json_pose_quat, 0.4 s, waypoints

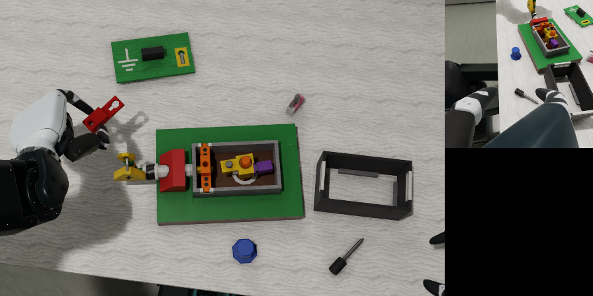R 352 -258 225, 8 79 -61, 99 -11 -1, 48, tips -5 58 202, 1 119 199, -12 80 139, -35 88 135, -57 99 133. L 507 235 167, 33 -55 -76, 76 64 -14, 22, tips -15 86 185, -7 161 173, 5 111 123, 28 117 119, 51 127 115. Camera 196 -3 1006, 33 5 -94, 14 -99 0
{"right": {"position": [0.352, -0.258, 0.225], "rotation": [0.297, -0.671, -0.597, -0.325], "gripper": 0.048, "thumb": [-0.005, 0.058, 0.202], "index": [0.001, 0.119, 0.199], "middle": [-0.012, 0.080, 0.139], "ring": [-0.035, 0.088, 0.135], "little": [-0.057, 0.099, 0.133]}, "left": {"position": [0.507, 0.235, 0.167], "rotation": [0.281, 0.373, 0.861, -0.201], "gripper": 0.022, "thumb": [-0.015, 0.086, 0.185], "index": [-0.007, 0.161, 0.173], "middle": [0.005, 0.111, 0.123], "ring": [0.028, 0.117, 0.119], "little": [0.051, 0.127, 0.115]}}

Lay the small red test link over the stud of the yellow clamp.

{"right": {"rotation": [0.297, -0.671, -0.597, -0.324], "gripper": 0.050, "thumb": [-0.006, 0.059, 0.202]}, "left": {"position": [0.500, 0.163, 0.242], "rotation": [0.298, 0.521, 0.763, -0.240], "gripper": 0.000, "index": [-0.007, 0.162, 0.173]}}
